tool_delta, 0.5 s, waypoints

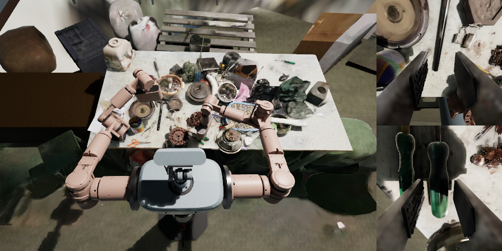R 128 1250 574, 4 100 -2, 46 -1 89, 33. L -200 1093 720, 10 99 7, 99 -11 9, 30. Camera 1279, 2 89 47, 100 -2 0

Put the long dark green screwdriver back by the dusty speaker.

R499502511500500500467 L500500500500500500499
